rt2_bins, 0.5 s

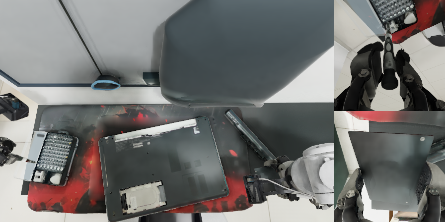R 216 -301 73, 0 -1 -100, 99 14 -1, 80. L 264 398 198, -7 -4 -100, -55 -83 8, 16. Camera 187 9 760, 33 1 -94, 0 -100 -1

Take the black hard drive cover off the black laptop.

0 121 78 124 128 128 128 128 128 128 128 128 128 128 255
